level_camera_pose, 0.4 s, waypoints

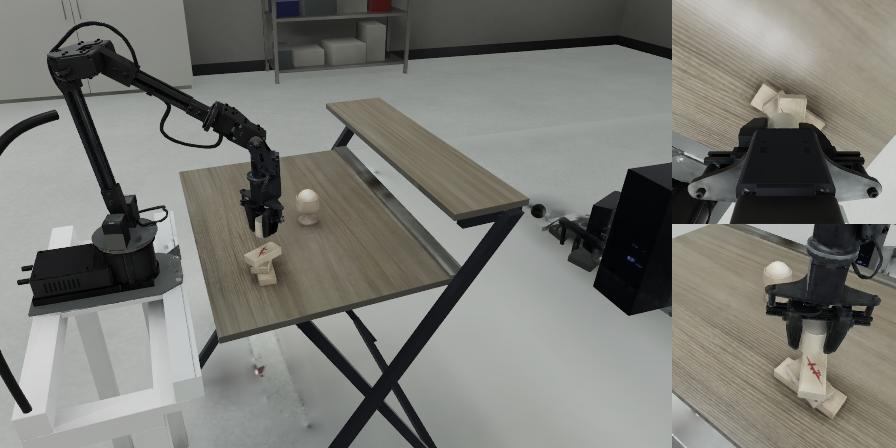R -127 467 801, 0 100 0, 76 1 -65, 28. Camera 554, 0 50 87, 100 0 0
R468617450500600500576501435028

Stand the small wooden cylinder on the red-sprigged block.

R468619447500600500573500432018
